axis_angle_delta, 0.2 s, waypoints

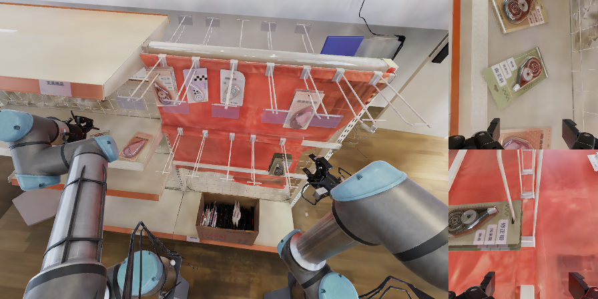R 486 -286 791, 87 49 -11, 11 3 99, 88. L 391 596 913, 60 7 -80, 80 -2 60, 77. Camera -66 57 1478, 64 4 -77, 10 -99 3

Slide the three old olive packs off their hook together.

right position: 1.6 1.7 -5.5; rotation: 0.50 0.82 0.28 23.5; gripper: 8.2
left position: 0.5 7.5 -2.1; rotation: 0.66 0.21 -0.72 23.6; gripper: 7.8
